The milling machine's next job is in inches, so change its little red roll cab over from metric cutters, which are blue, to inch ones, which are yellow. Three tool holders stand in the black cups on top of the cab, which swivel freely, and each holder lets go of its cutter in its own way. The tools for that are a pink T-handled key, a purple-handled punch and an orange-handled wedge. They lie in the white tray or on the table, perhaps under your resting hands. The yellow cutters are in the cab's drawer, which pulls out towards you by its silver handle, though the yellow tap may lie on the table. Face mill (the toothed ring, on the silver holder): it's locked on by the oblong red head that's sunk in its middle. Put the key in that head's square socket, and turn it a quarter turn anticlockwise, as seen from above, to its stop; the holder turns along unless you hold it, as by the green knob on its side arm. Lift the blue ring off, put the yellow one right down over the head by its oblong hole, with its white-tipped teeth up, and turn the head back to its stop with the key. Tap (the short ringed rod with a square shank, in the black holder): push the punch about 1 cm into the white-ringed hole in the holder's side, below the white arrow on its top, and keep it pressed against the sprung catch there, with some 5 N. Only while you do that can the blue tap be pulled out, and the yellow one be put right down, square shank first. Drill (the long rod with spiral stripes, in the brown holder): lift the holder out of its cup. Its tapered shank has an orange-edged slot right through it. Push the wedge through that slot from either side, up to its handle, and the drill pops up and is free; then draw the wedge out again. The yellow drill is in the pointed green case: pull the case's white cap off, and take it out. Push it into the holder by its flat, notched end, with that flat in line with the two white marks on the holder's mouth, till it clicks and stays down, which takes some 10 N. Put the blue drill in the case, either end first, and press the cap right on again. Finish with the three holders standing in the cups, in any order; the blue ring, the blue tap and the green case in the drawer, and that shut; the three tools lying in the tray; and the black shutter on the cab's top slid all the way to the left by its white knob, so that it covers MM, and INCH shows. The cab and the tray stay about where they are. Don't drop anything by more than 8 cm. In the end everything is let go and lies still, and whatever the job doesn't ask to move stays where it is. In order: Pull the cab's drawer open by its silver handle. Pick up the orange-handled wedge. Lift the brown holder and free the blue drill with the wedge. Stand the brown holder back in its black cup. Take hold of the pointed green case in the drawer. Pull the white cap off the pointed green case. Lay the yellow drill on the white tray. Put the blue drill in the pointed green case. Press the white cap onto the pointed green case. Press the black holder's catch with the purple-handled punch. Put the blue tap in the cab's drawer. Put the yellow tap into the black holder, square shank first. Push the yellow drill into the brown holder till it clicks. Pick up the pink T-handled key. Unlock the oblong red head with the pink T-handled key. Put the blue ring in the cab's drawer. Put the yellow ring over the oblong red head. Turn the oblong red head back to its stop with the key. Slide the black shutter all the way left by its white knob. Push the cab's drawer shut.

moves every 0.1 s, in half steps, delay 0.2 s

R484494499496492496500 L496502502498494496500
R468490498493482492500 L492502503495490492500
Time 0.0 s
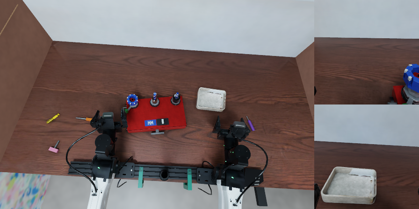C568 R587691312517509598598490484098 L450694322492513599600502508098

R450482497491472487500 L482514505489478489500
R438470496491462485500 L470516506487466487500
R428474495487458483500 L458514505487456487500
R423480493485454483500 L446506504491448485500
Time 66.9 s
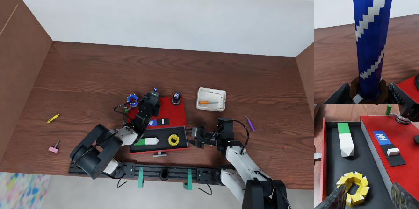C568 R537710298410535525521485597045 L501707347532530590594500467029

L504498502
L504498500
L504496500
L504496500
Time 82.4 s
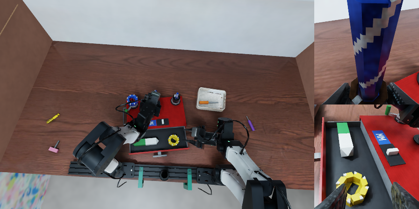C568 R537710298410536525521485597044 L502710348530534589595500468029

L498508496
L498504498
hold
hold
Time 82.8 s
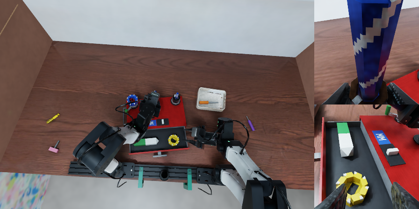C568 R537710298410536525521485597044 L502711347530535589595500468029

R492512503490498495500 L500510498498500502490
R484524505481496489500 L500516498
R469526512483488481500 L500524498
R459522519486482475500 L500528498498500502490
R451520521490478471500 L500526500
R451524521492476468500 L500524500
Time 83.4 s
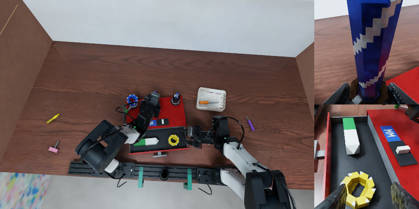C568 R531714297411544513511492599044 L502714347530536588595501468029

R453524517494478470500 L500516500502500500490
R455522515494478474500 L500508500
R469508512497484482500
R481498511501490490500
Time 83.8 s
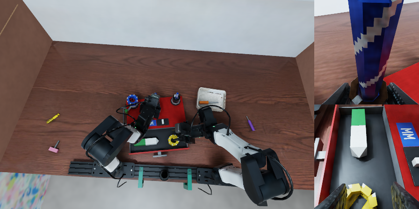C568 R522717299418557497495498600044 L502716347531535588594500467029

R493494509504496496500
R496498506
R498500504
R498498504
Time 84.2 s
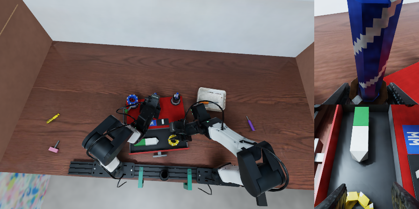C568 R520717299420560494491498600044 L502716347531535588594500467029

R498498504 L500502500500500500520
R498498504 L500502500500500500520
R498498504 L500502500500500500517
L498504500
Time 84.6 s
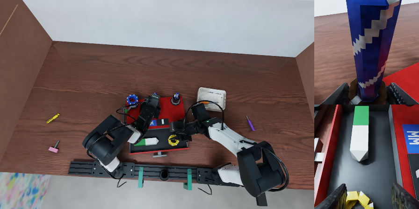C568 R520716300420560494491498600044 L502716347531534589594500467047

L498504500
hold
L498498498
L498494498
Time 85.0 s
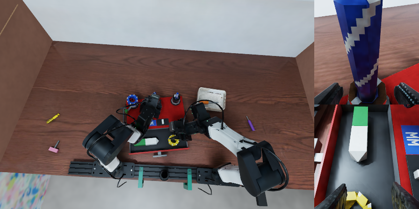C568 R520716300420560494490498600044 L502716347531534589594500467047

L497484486502500500500
L494472476504502498500
L487462459506502498500
L485458449506502500500
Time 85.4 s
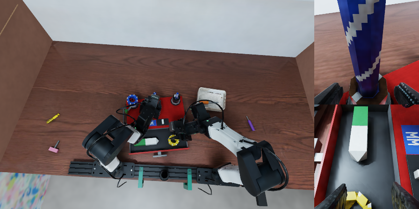C568 R520716300420560493490498600044 L501716345531535588594500467047

L483462449506504502500
L483464457506506502500
L481470459502514506500
L481476457499524508500
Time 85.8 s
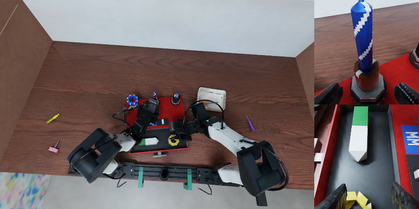C568 R520716300420560493490498600044 L499711337533534588594501465047

L487470457499534510500
L493468456497542512500
L501468452497548514500
L505464452499552514500
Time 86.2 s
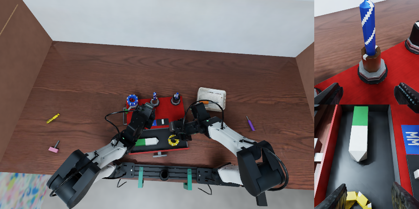C568 R520716300420560493490498600044 L493709330538542582589507455047

L509464451499554514500
L511462451499556514500
L511460449499558514500
L509460449499558514500
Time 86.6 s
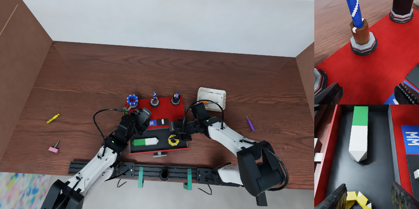C568 R520716300420560493490498600044 L489712321548556567577510437047

L509462449499558512500
L509466449499558510500
L507470449499558510500
L507470449499558508500
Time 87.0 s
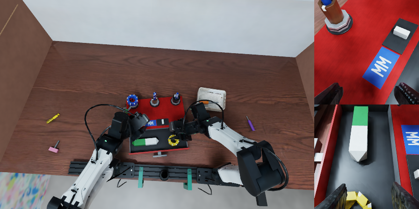C568 R520716300420560493490498600044 L486713311554570546558508419047

L503472454501556510500
L497474456501554512500
L493482458501552512500
L494488464503548512500
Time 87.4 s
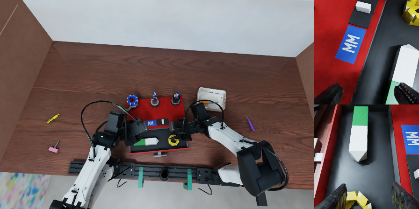C568 R520716300420560493490498600044 L484714300556580524536502407047

L496492472505540508500
L499496484506528504500
L499500492506518500500
L500504494502510500500
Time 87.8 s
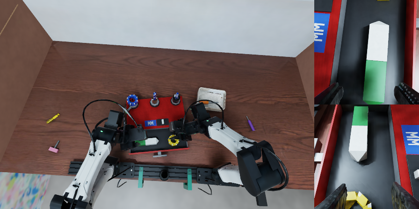C568 R520716300420560493490498600044 L482716293553585509516500401047

L499508490498506498500
L499512488496504498500
L499514486494504498500
L499514492498502498500
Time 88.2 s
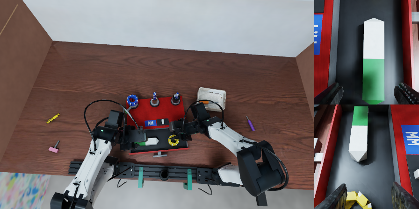C568 R520716300420560493490498600044 L482717292552585507512501401047

L502514498
L502512502
L502508500
L502504496
